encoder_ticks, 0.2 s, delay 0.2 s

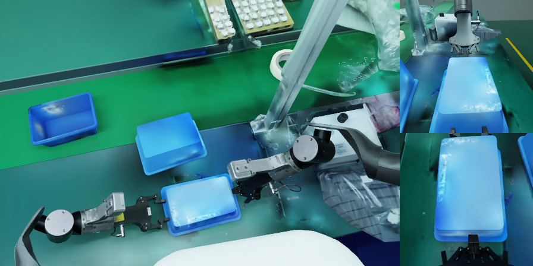R joints 60 68 -95 -113 34 16 37, 287 -116 47, -1 61 -79, 100 2 0, 0. L joints 2 49 29 -96 -20 -6 -58, 282 93 29, 2 -90 -43, -100 -2 0, 44. Camera 107 28 833, 43 -10 -90, -22 -97 0
2734,2817,967,765,2431,2235,2469,0,2071,2606,2378,958,1823,1976,1384,44

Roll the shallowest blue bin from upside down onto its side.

2733,2805,968,759,2436,2250,2460,0,2062,2616,2394,956,1816,1974,1393,44
